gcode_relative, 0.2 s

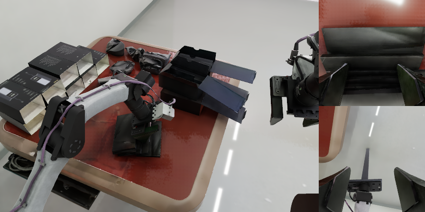R 273 -357 314, 47 -3 -88, -3 -100 1, 75. L 432 30 40, 1 -42 -91, -100 -2 -1, 83. Camera -153 -63 772, 70 5 -71, 7 -100 0

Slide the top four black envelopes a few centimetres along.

T1 G91 G1 X0.0 Y0.0 Z0.0 A0.0 B0.0 C0.0 S74.9
T2 G91 G1 X0.0 Y-0.3 Z-0.1 A0.2 B0.1 C-0.1 S81.6
